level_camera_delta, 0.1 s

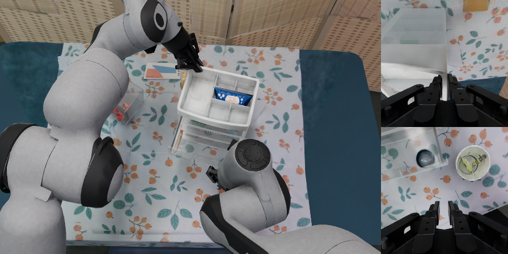R 107 969 270, -6 99 8, 88 9 -47, 15. L 31 891 619, 53 84 -14, 27 0 96, 8. Camera 1142, 1 91 42, 100 -1 0

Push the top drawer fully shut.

R495511518509487490501 L500500500500500500492
